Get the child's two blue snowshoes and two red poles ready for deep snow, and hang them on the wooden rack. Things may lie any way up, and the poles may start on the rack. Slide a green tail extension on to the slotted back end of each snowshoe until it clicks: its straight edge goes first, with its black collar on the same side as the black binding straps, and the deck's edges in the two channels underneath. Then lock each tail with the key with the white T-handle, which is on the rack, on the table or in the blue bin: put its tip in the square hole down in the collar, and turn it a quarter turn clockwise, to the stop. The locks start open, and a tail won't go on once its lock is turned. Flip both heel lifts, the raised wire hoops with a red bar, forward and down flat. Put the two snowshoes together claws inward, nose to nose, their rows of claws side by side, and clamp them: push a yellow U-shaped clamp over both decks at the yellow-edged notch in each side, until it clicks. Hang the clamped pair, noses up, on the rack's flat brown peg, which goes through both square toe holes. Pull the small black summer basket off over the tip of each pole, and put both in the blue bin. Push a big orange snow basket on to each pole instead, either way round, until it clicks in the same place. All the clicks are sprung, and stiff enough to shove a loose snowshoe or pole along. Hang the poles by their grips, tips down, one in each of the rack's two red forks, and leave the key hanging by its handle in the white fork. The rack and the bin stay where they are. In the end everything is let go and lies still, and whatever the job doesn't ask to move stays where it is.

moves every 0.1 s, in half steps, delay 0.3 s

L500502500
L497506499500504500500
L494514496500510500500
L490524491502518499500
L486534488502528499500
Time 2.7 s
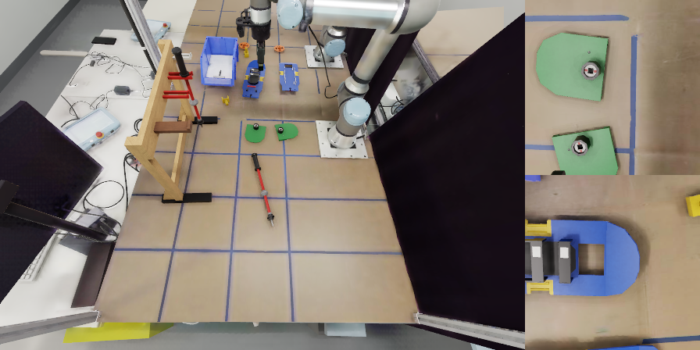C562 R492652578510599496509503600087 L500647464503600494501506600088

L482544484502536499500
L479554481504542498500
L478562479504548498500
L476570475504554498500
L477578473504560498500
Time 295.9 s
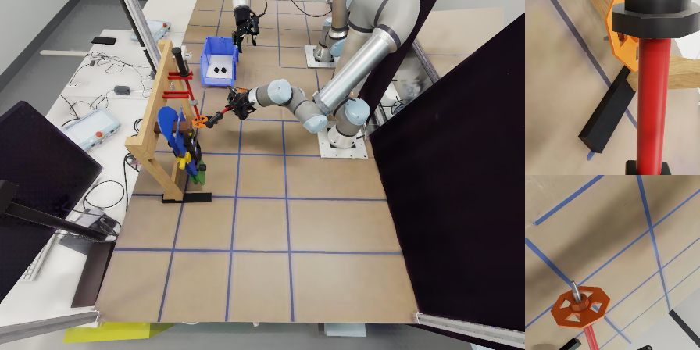C562 R483652499517559421579444475087 L460669424429562533460425553013

L430372393388514554490
L445380408400510547490
L456394423414506539490
L468412440431504532490
L479436457449502524490
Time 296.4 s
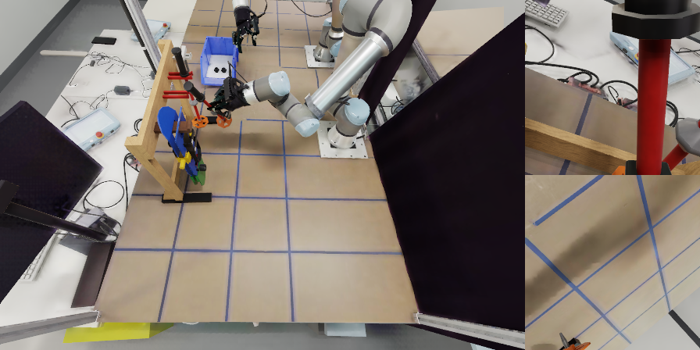C562 R483652499517559421579444475087 L446650405411546508491466594013

L487460471467500514490
L493478483482500508490
L496488491491500504490
L498494494
L498498496
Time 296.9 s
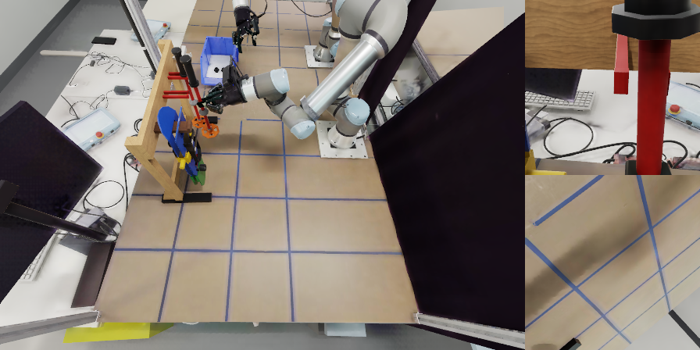C562 R483652499517559421579444475087 L442638397405532497496498600013

hold
hold
hold
hold
hold
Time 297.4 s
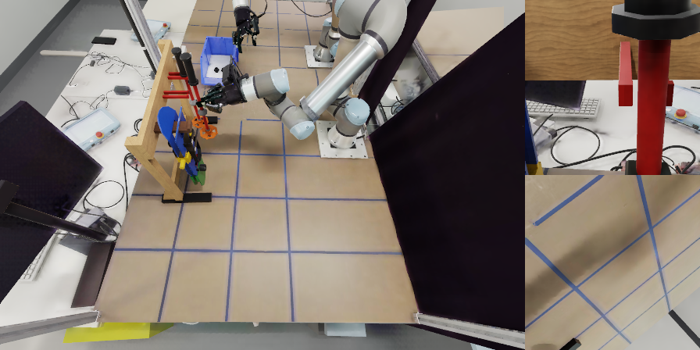C562 R483652499517559421579443475087 L441637396405531496497501600013

L489500500
L476500499
L467502499
L470502500
L470508500
L472514501
L472520501
L477518501
L479520502
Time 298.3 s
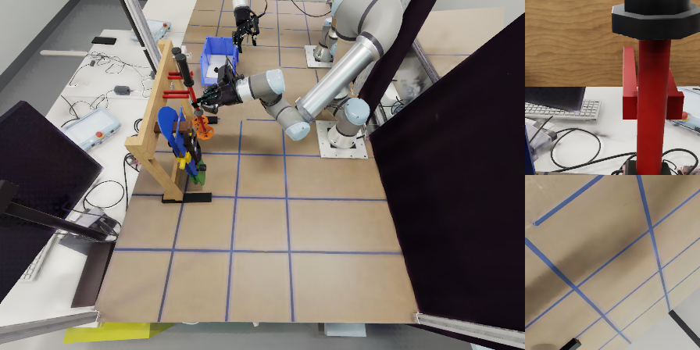C562 R483652499517559421579443475087 L437637395405531496496501600013

L481520502
L481520502
L483518501
L483516501
L485514500
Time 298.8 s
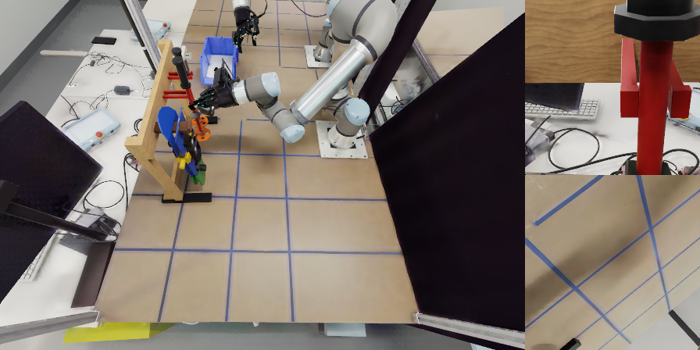C562 R483652499517559421579443475087 L434640395405531497497501600013

L487514501
L487512501
L489512500
L490510502
L492508501
